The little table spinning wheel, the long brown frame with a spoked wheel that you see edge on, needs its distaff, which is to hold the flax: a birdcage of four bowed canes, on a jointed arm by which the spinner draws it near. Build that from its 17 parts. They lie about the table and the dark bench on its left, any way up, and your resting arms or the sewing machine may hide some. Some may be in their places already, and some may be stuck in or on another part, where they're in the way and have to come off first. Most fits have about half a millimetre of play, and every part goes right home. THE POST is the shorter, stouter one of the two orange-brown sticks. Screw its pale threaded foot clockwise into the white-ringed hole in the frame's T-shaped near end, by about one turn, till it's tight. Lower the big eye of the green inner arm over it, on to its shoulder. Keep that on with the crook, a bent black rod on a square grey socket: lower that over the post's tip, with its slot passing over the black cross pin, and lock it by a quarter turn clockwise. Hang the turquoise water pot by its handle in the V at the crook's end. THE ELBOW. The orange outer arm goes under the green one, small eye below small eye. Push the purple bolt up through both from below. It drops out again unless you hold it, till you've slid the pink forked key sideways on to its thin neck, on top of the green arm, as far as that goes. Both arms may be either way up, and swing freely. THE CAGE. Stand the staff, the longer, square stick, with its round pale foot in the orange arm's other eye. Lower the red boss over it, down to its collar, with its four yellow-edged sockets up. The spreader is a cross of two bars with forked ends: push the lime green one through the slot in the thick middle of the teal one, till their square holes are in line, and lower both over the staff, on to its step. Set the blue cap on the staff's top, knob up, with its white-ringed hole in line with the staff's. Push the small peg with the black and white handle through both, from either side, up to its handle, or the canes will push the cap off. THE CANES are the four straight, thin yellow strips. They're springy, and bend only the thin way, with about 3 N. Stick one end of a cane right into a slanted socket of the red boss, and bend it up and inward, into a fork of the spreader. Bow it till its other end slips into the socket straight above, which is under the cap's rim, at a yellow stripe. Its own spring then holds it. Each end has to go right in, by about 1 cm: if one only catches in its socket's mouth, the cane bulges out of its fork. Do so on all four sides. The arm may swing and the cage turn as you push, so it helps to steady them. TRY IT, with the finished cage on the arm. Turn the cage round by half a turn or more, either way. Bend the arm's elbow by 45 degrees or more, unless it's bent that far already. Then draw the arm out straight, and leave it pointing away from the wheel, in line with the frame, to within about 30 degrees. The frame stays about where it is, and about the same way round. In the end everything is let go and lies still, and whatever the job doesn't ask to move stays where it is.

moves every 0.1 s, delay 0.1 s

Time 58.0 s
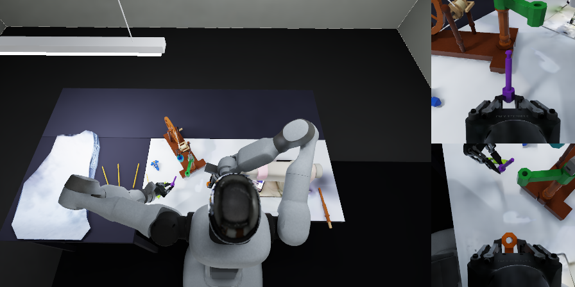C560 R487818368467594508522499598027e580693373 L434849382546571553572505431022e371710316

L533506496504505491490
L530503498504505493490
L534500501505504491490
L535499498505506492490
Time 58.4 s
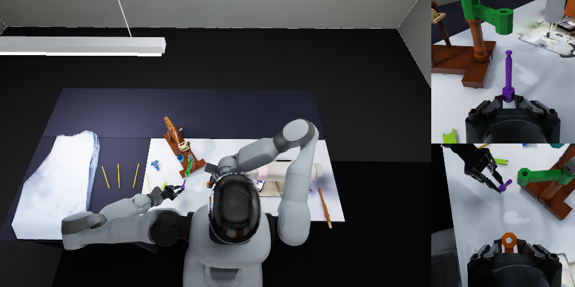C560 R487818368467594508522499598027e580693373 L450851380559561552566500425022e367735289

L537501493504507492490
L541498493504508491490
L543498493504508491490
L544497492505508491490
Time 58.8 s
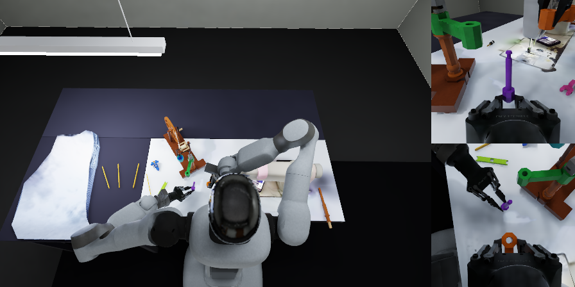C560 R487818368467594508522499598027e580693373 L469849377573549548556498417022e373753280

L545497491505508491490e521541489
L540499492504508492490e520537491
L534499494504506493490
L522500497503504495490
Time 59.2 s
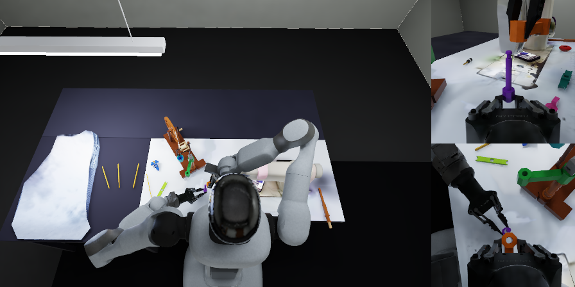C560 R487818368467594508522499598027e580693373 L485847374582537543548497412022e379766277

L517501496501503496490
L507502499
L502502499
L499502500
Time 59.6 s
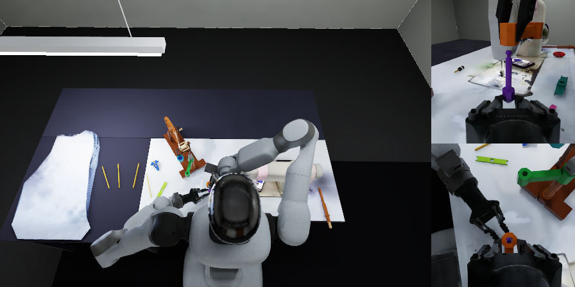C560 R487818368467594508522499598027e580693373 L491847373585532541545497411022e383771277

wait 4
R501501501
R502502502
R502505502
R501509501
